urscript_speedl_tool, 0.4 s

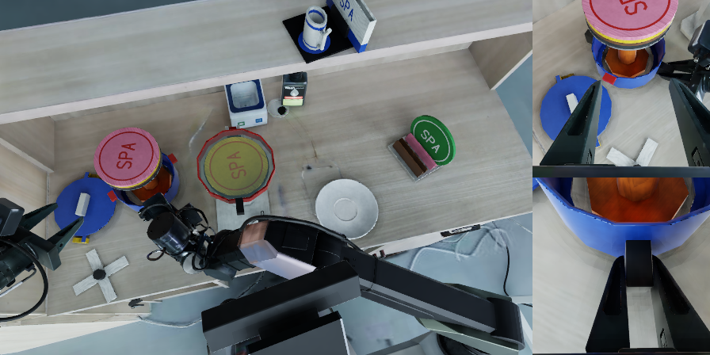R -229 758 212, -51 53 68, 80 1 60, 16. L -345 569 149, 38 50 78, 90 1 -44, 50. Camera 792, 0 93 36, 100 0 0

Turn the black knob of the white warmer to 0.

speedl(in_tool([-0.001, 0.000, 0.002, 0.00, 0.00, 0.00]), a=5) # right
rq_move(179) # right
speedl(in_tool([0.000, 0.000, 0.000, 0.00, 0.00, 0.00]), a=5) # left
rq_move(130) # left
